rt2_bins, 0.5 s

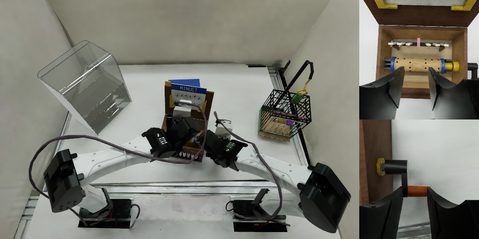R 229 -145 81, 62 -11 -78, -16 -99 1, 35. L 279 8 183, 80 -12 -58, -15 -99 0, 37. Camera -80 2 882, 50 1 -87, 1 -100 -1

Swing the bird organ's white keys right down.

0 135 132 134 133 137 121 255 128 128 128 128 128 128 145
